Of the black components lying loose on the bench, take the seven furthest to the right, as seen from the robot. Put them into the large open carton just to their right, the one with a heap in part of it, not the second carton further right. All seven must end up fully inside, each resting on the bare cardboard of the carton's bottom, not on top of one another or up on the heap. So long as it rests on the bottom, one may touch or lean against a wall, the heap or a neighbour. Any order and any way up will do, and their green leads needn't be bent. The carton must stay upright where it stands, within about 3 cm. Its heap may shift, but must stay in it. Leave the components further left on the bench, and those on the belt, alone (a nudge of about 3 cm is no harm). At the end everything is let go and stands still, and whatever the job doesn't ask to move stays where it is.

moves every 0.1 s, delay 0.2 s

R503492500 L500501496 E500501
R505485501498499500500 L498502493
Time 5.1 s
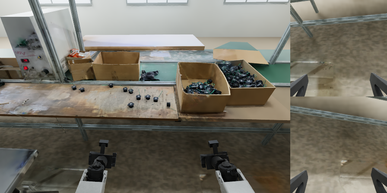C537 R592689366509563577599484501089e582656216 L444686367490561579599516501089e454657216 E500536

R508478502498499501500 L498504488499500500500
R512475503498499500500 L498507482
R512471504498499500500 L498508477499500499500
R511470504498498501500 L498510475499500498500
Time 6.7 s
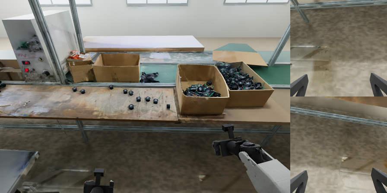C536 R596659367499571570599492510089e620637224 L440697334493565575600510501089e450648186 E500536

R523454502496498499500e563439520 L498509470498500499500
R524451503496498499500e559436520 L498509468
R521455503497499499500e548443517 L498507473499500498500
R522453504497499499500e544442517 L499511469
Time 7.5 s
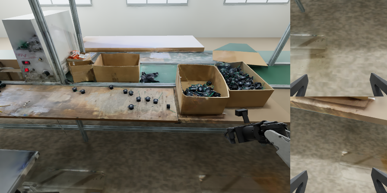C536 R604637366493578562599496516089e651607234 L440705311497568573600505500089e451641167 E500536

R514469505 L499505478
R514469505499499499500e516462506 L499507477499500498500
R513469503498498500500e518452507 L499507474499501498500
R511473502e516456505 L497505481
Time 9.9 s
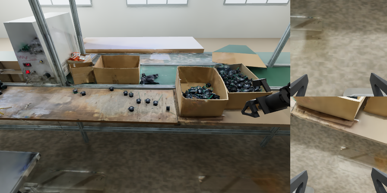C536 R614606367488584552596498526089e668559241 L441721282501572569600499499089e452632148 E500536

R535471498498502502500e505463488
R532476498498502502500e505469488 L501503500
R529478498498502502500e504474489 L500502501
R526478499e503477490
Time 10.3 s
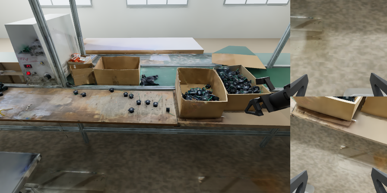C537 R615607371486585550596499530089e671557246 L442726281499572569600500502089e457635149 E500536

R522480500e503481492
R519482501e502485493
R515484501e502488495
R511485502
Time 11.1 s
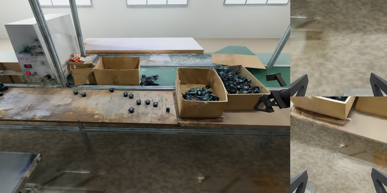C537 R622602371485585550596501528089e672552244 L442727281499572569600500502089e457635149 E500536

R502497501
R502497501
R501497501
R501498501
hold
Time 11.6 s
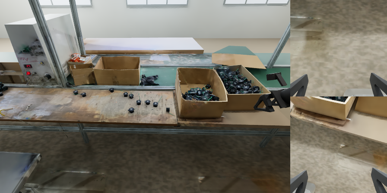C537 R622602371485585550596501528089e672552244 L442727281499572569600500502089e457635149 E500536

hold
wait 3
Re500491500
Re500483501
R500498500e500476501 L501497500
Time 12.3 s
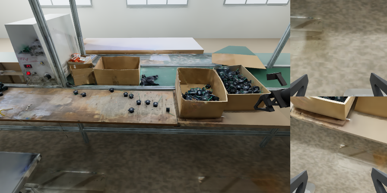C537 R622602371485585550596501528089e672551244 L442727281499572569600500502089e457634150 E500536

R499497500e500474501 L501494500
R500498500e500474501 L500496500
Re499474501
Re499474502
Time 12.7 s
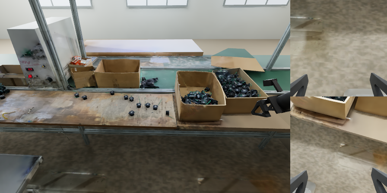C537 R627608366486586549597501526089e675551238 L446733279500572570600500500089e459636150 E500536

R500502499e499474502
R500503499e499475503
R500503499e499475503 L500502500
R500503500e498475504 L500502500
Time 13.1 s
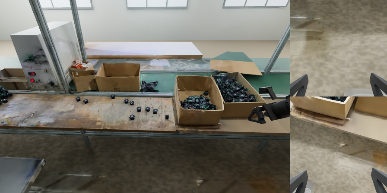C537 R621616363487586549597501524089e666552236 L438741279501572569600500499089e449638155 E500536

R500503500e498475505 L500503500
R499503500e498475505 L500503500
R500504499e498475505 L501502500
R500504499e498476505 L500502500
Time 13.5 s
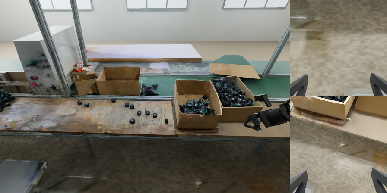C537 R630628364486586549597501525089e676556239 L448753279500572569600500500089e461643160 E500536

R500503499e498476506 L500503500
R500503499e497476506 L500503500
R500503500e497477507 L500502500
R500504499 L501502500
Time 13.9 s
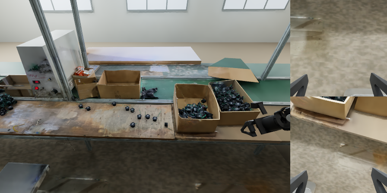C538 R624638358487586549597501524089e667558234 L440763276501572569600500498089e451646163 E500536

R500504499 L501503499
R500505500 L500506498
R500506500 L500507498
R500505500 L500505499
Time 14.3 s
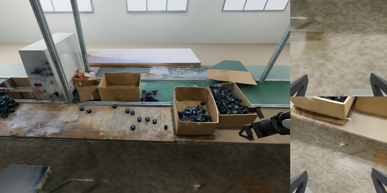C536 R622639370486586549597501525089e666555248 L440764285500572569600500500089e453643176 E500536

R500502501 L500502500
hold
hold
hold
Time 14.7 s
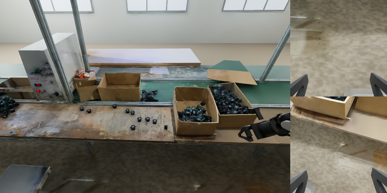C536 R622640370486586549597501525089e666555248 L440765284500572569600500500089e453644177 E500536

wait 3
B505502500
B510503500
B514505500
B517506500
B519507500
B519507500
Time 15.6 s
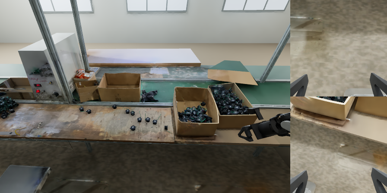C537 R625644369486586549596501526089e670559247 L443769281500572569600500501089e458647174 E500536

B519507500
B519507500
B519507500
B519507500
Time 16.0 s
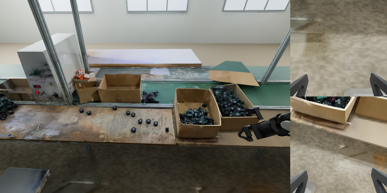C537 R627647366486586549597501526089e672561244 L445772279500572569600500500089e459650172 E500536

B519507500
B519508500
B519508500
B519508500
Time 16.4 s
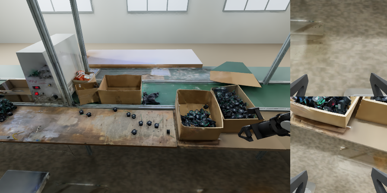C537 R624646367486586549597501526089e669561246 L442771281500572569600500500089e456649174 E500536

B519507500
B519507500
B519507500
B519507500
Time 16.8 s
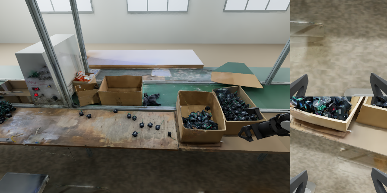C536 R624645369486586549597501526089e669560247 L442770282500572569600500500089e456648175 E500536

B519507500
B519507500
B519507500
B519507500
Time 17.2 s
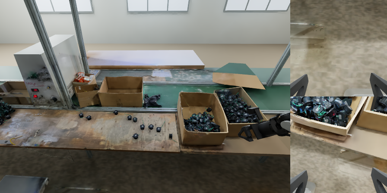C536 R626640369486586549597501525089e670555247 L444765283500572569600500500089e458643176 E500536

B519507500
B519507500
B519507500
B519508500
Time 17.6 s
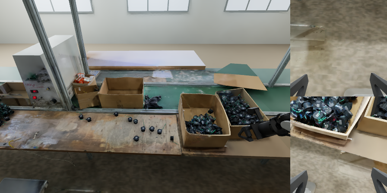C536 R622646369486586549597501526089e667561247 L440771282500572569600500500089e454649175 E500536

B519508500
B519508500
B519507500
B518507500
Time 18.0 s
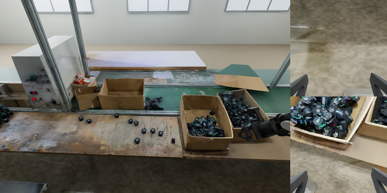C537 R620643366486586549597501525089e664558244 L437768281500572569600500500089e450646173 E500536

B518507500
B518507500
B519507500
B519507500
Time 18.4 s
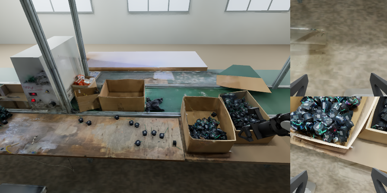C537 R625642371487586549597501524089e668557249 L442767287501572569600500499089e454645180 E500536

B519507500
B519507500
B519507500
B519507500
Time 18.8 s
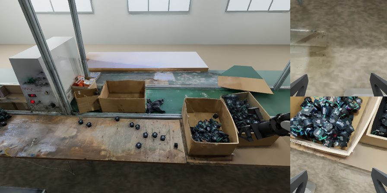C536 R622646366487586549597501524089e665561243 L439771282501572569600500499089e451649175 E500536

B519508500
B519508500
B519508500
B519507500
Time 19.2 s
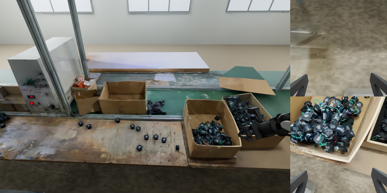C537 R624646368485586549596501527089e671561248 L444771279499572569600500502089e459649172 E500536

B519507500
B519507500
B519507500
B519507500
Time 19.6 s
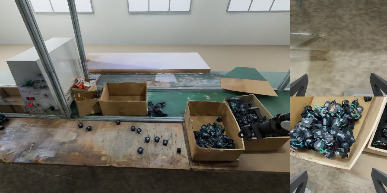C536 R624644365487586549597501524089e667559243 L441769281501572569600500499089e453648174 E500536

B519507500
B519507500
B519507500
B519507500
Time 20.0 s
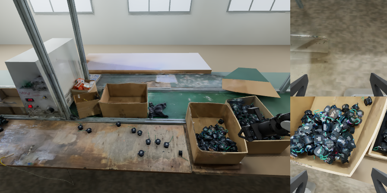C536 R626643368486586549597501526089e671558246 L444769281500572569600500500089e458647174 E500536

B519507500
B519507500
B519508500
B519508500
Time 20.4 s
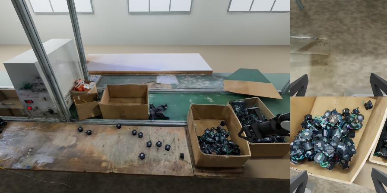C537 R624644368486586549597501525089e668559246 L442770282500572569600500500089e455648175 E500536

B519508500
B519507500
B519507500
B519507500
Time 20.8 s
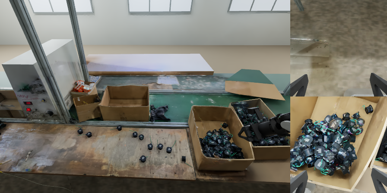C537 R627645370486586549597501526089e672560248 L445770282500572569600500501089e460648175 E500536

B519507500
B519507500
B519507500
B519507500
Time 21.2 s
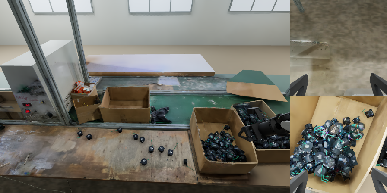C537 R626640364486586549597501525089e670555243 L443766278500572569600500500089e457644171 E500536

B519507500
B518507500
B518507500
B518508500
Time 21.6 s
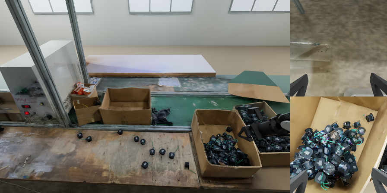C536 R627645370486586549597501526089e671560248 L445770283500572569600500500089e459648176 E500536

B519508500
B519508500
B519507500
B519507500
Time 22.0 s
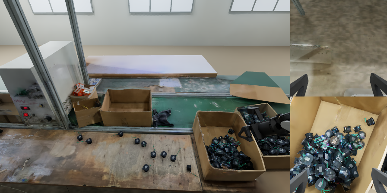C537 R626644368486586549597501525089e671559246 L444769282500572569600500500089e457647175 E500536

B519507500
B519507500
B519507500
B519507500
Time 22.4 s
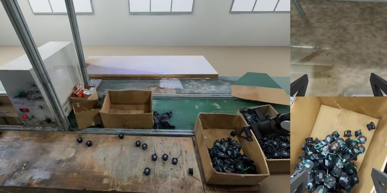C537 R625645366487586549597501524089e668560244 L442770282501572569600500499089e454648175 E500536

B519507500
B519507500
B519507500
B519507500
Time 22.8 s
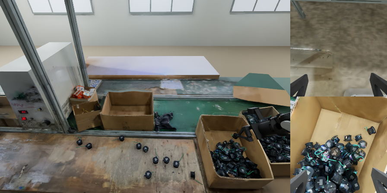C537 R625646368486586549596501526089e670561247 L443771280500572569600500501089e458649174 E500536

B519508500
B519508500
B519508500
B519507500
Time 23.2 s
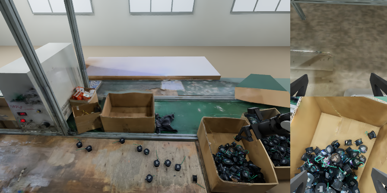C536 R627647368486586549597501525089e670561246 L444772283501572569600500499089e457650176 E500536

B519507500
B519507500
B519507500
B519507500
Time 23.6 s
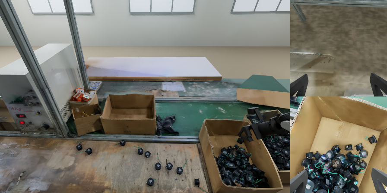C537 R624645369486586549597501526089e669560247 L442770282500572569600500500089e456648175 E500536

B519507500
B519507500
B519507500
B519507500
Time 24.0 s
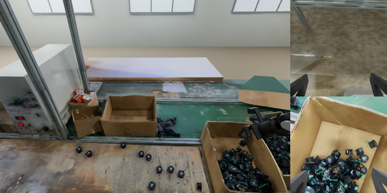C536 R627644369486586549597501526089e672559247 L445769282500572569600500501089e459647175 E500536

B514506500
B509505501
B505503501
hold
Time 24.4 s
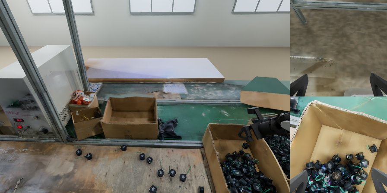C537 R625646366486586549597501525089e668560244 L442771281501572569600500499089e455649174 E500536

hold
hold
hold
E440613
E440613
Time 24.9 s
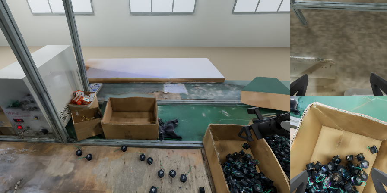C537 R625646366486586549597501525089e668560244 L442771281501572569600500499089e455649174 E498538

E470568
E499514
hold
hold
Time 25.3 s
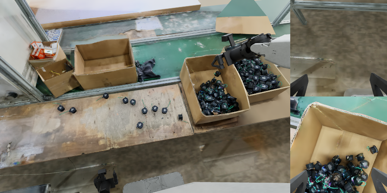C559 R593639387475586545589501546089e664554278 L435764262485572568597500522089e472642161 E488558

R492499491500498500479
R484499483500495499479
R475499475500493499490
R475499473500492499500
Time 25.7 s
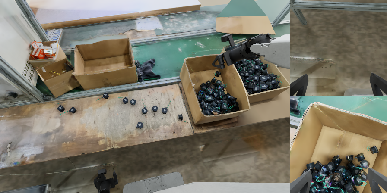C559 R592639386475586545588501548072e664554278 L435764262485572568597500522089e472642161 E488558

R475500472500491500500e504509490
R476500473500490500500e504511490
R475504467500488499500e504511490
R472509459499487498500
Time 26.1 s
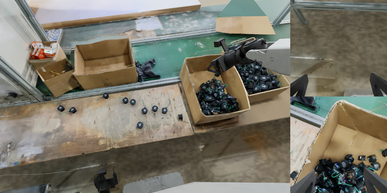C559 R581637377470585544582499557067e665555276 L435764262485572568597500522089e472642161 E488558

R470511457498486499500
R473505465499487499500
R476498474501488499500e501508496
R476497475501488498500e500509497
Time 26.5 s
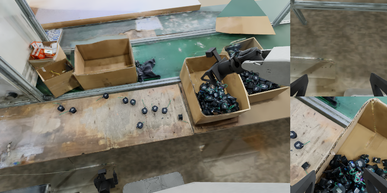C559 R570639363464585537570499571067e666557274 L435764262485572568597500522089e472642161 E488558

R473504467499486497500e498510499
R471512458497485496500
R471513460496486495500
R473505471497487495500
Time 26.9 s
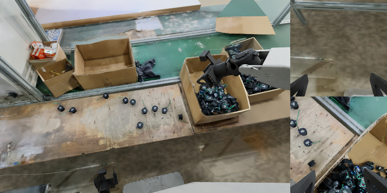C559 R562637356461585534558494581067e666560274 L435764262485572568597500522089e472642161 E488558

R473503476499487495500
R474506477499488494500
R477517476498488493500
R479523480498488492500e484516518
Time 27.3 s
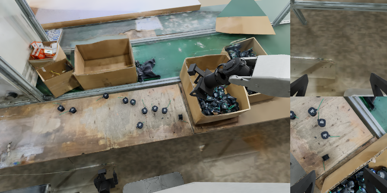C559 R552641344462589524542493590067e663562278 L435764262485572568597500522089e472642161 E488558

R486528487498489492500e484518517
R492536490498489492500
R498541492497490491500
R499537497498491492500
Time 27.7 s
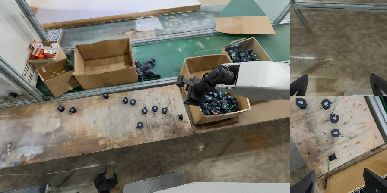C559 R545650337468593518525491596067e657567284 L435764262485572568597500522089e472642161 E488558

R497534502500492494500
R497533503501493495500e487520507
R497530501501493496500e489522502
R500525496499496497500
